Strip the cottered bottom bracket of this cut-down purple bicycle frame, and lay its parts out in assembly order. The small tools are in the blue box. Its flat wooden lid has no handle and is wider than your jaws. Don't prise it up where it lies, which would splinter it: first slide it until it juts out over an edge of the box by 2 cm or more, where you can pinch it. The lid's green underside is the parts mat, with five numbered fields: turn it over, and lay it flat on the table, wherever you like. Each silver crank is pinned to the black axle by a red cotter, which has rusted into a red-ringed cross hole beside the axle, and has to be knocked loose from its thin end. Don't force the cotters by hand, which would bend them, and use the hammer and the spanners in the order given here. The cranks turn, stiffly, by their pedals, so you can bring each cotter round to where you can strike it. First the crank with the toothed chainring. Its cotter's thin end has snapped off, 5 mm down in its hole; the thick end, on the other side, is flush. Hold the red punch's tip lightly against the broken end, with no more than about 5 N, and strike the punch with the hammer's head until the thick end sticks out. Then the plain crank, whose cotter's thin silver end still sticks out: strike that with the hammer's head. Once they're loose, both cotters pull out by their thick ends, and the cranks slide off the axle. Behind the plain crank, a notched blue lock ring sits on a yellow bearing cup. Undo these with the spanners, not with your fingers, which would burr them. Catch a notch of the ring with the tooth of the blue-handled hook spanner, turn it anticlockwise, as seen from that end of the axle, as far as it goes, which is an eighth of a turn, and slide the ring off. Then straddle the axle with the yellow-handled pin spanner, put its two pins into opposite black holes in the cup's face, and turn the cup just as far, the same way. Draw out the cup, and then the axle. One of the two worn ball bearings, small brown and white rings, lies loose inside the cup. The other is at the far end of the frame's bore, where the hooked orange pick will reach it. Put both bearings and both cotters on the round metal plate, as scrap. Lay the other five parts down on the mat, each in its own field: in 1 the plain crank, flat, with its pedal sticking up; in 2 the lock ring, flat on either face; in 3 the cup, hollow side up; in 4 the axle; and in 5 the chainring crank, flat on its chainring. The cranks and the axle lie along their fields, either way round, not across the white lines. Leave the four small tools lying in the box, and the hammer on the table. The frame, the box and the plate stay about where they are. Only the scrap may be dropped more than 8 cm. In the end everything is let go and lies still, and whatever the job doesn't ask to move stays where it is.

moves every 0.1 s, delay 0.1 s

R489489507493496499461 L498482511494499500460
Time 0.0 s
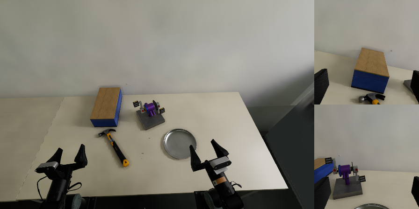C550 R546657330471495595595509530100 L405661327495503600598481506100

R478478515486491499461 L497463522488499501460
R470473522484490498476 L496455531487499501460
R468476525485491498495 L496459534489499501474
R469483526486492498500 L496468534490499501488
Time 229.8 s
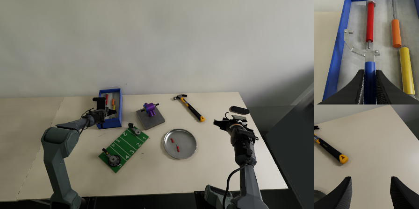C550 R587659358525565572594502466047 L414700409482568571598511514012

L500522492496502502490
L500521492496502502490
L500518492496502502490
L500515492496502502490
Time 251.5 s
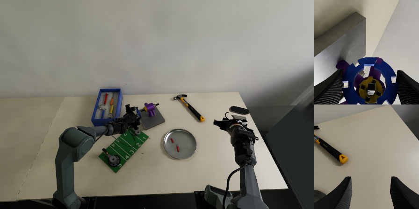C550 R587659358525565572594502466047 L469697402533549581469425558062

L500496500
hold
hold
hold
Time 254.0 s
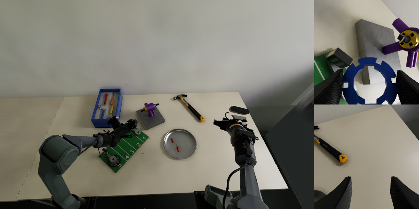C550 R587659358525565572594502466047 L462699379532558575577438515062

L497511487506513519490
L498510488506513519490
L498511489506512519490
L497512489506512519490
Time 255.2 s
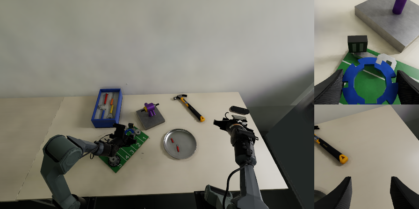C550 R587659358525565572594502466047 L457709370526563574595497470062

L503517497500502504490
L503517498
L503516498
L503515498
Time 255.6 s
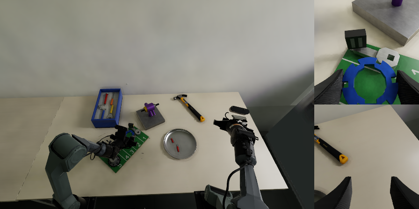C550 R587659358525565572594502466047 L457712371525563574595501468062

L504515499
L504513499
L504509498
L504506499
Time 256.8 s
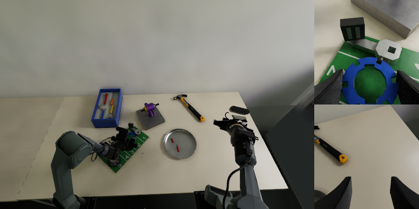C550 R587659358525565572594502466047 L457716370525564573595500468062

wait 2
L499504501499500500490
L498507501498500501490
L497509501497499501490
L497508501497499501490
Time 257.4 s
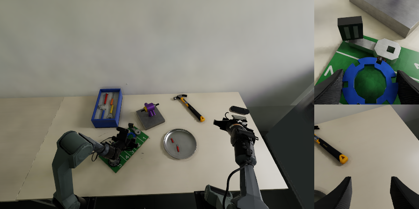C550 R587659358525565572594502466047 L458718370525564572595500467062

L497509501
L497510500
L496511500
L496509500
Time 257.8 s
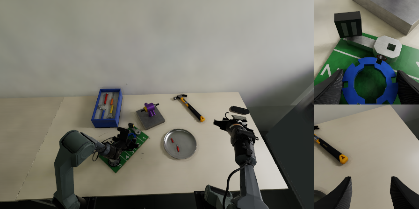C550 R587659358525565572594502466047 L458720370525566571594500467062

L496505501
L496501502
L496500502
L496500502
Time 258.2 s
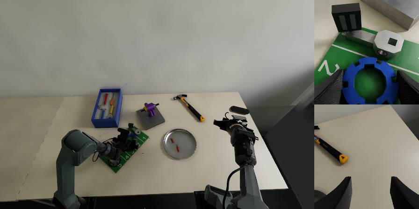C550 R587659358525565572594502466047 L458721370525566571594500467062

L496500502
L497500501
hold
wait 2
L500501500500500500517
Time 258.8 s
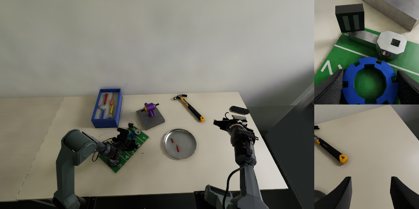C550 R587659358525565572594502466047 L457721370524566571595500468062

L500502501500500500517
L500502500500500500514
hold
hold
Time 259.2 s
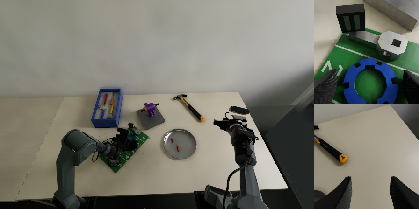C550 R587659358525565572594502466047 L457722371524566571595500468078

hold
L500493494
L499485490
L498479486
L496477482
L492476490496500500500
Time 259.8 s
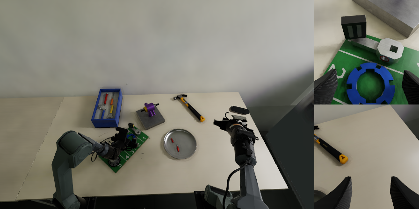C550 R587659358525565572594502466047 L457715369524564573595500469078

L489475499494500499500
L487474506493500498500
L486471511493500498500
L483461519491500498500
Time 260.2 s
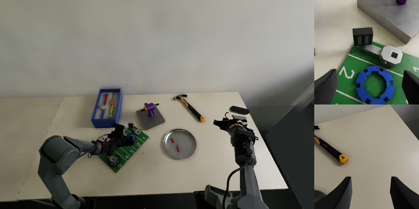C550 R587659358525565572594502466047 L453707371525568569595496470078

L478452525488499498500
L472451531486498498500
L469453532485498499500
L472466529486499500500
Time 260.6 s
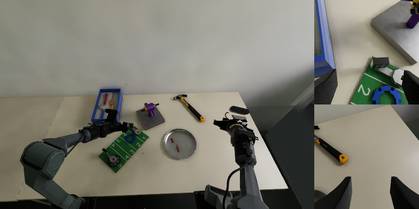C550 R587659358525565572594502466047 L446693381525574563596490474078

L474477526486497501500
L475488525487497503500
L483497514489498503500
L482504516489496504500
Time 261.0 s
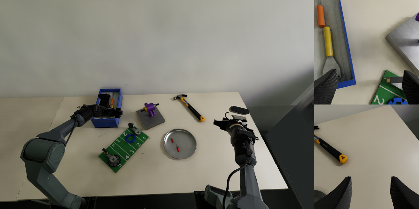C550 R587659358525565572594502466047 L436684392522580555597488479078

L480508520489493504500
L477510524489492505500
L480509517491494505500
L484511513492494504500
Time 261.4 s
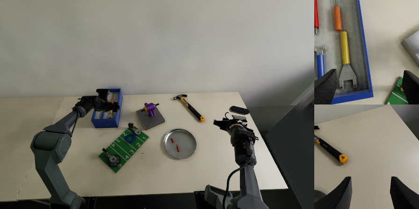C550 R587659358525565572594502466047 L429686401514587548599491488078

L488513510493495504500
L489513509493495503500
L490512507494495503500
L491509505495496503500
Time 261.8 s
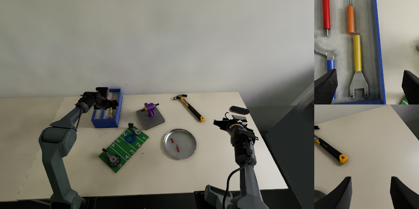C550 R587659358525565572594502466047 L426689405509589544600493494078

L493507503496497502500
L494506502496497502500
L494505502496497502500
L495505501496498502500
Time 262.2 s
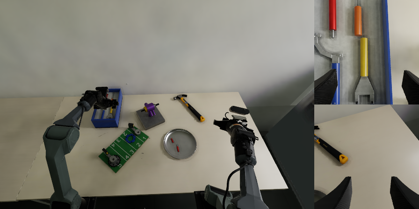C550 R587659358525565572594502466047 L423692408505591542600496498078

L495506501496498502500
L496504499497499501500
L497502498
L498501497
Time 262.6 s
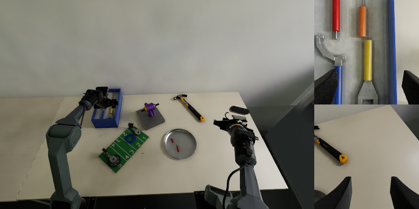C550 R587659358525565572594502466047 L422693409503591541600497500078

L499500497
L499500496
L500500496
L500500497
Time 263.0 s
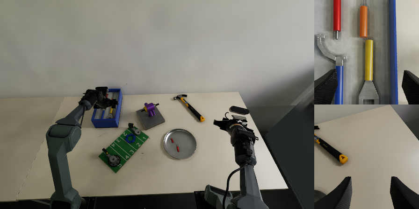C550 R587659358525565572594502466047 L422693409503592540600497500078

L500500498
hold
hold
hold
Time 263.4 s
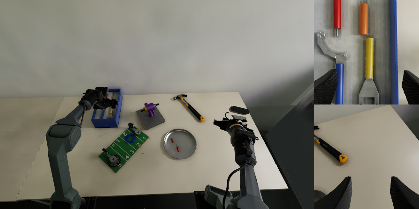C550 R587659358525565572594502466047 L422693409503592539600497500078

L500500499500500500460
L500500500500500500460
L500500500500500500462
L500500500500500500481
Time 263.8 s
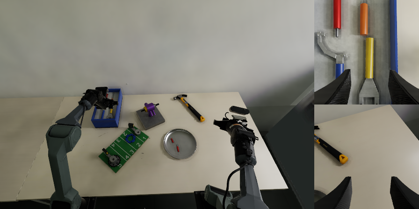C550 R587659358525565572594502466047 L422693409503592539600497500038

L500500500500500500493
hold
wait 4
L500509501496499500500
L501517502492499501500
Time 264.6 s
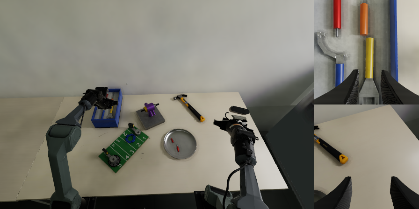C550 R587659358525565572594502466047 L422694409503592539600497500026

L501524502489500501500
L501525500489500501500
L501520500491500501500
L501516500494500500500
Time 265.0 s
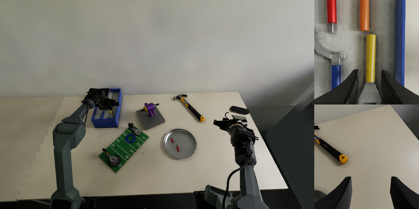C550 R587659358525565572594502466047 L422701409501596528600499501026

L501512500496500500500
L501511500497500500500
L501508500
L501508500
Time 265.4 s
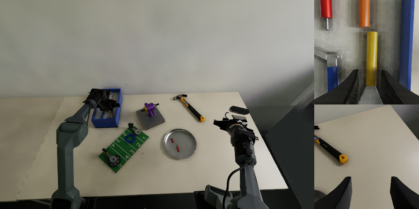C550 R587659358525565572594502466047 L422704409501597524600499501026

L501509501498500499500
L502510501
L502509501
L502506500
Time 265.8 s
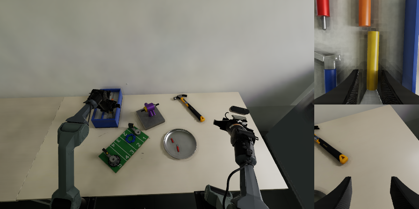C550 R587659358525565572594502466047 L421707409500597523600499501026

L502503501
L502501501
L502501501
L502501501
L502501500
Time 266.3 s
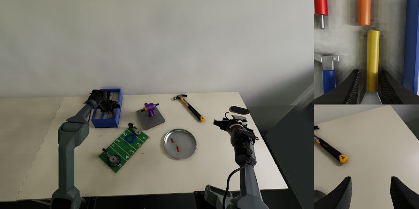C550 R587659358525565572594502466047 L421707409501597523600499501026

hold
hold
hold
L501501500500500500475
L501501500500500500475
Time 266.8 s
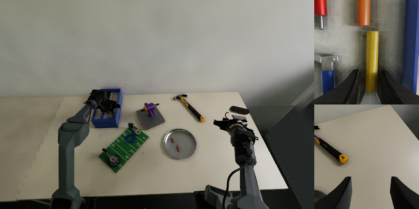C550 R587659358525565572594502466047 L422707409501597523600499501012

L501501500500500500489
L500501500500500500489
L500501500500500500489
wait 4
L500492500501500500508
L499484501
L499473500504500500500
